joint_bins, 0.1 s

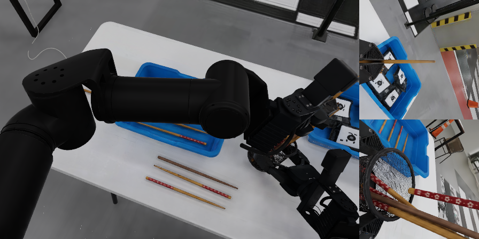R joints -3 -17 11 -106 -29 42 20, 515 -55 94, 64 66 -41, 55 -75 -36, 86. L joints -74 22 -78 -99 92 32 47, 573 -122 275, 72 -46 -51, -56 -83 -4, 6. Camera 136 43 835, 42 18 -89, 40 -92 0

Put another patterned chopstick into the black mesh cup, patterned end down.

128 128 128 128 128 128 128 107 128 128 128 128 128 128 128 0
